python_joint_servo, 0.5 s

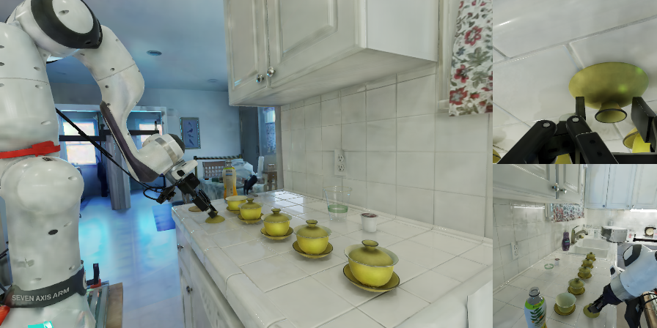R joints 23 -6 9 -151 -68 149 114, 436 201 30, 54 -24 -81, 39 92 -1, 45. Camera 149 -623 280, 47 88 -9, 88 -47 -5
arm.servo_j([0.403, -0.099, 0.156, -2.633, -1.185, 2.607, 1.995])
arm.gripper.move(0.045)

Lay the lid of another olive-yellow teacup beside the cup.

arm.servo_j([0.415, -0.204, 0.141, -2.650, -1.026, 2.601, 1.789])
arm.gripper.move(0.046)
